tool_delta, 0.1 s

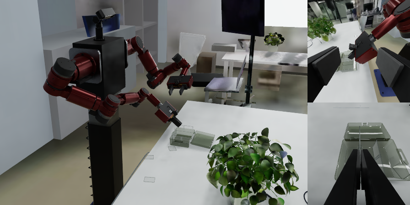R 146 773 1751, 73 64 -24, -32 0 -95, 1. L 134 626 1896, -32 36 -88, -91 15 39, 58. Camera 866, 0 34 94, 100 0 0

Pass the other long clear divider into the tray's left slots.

R498500501499499499499 L500500500500500500499
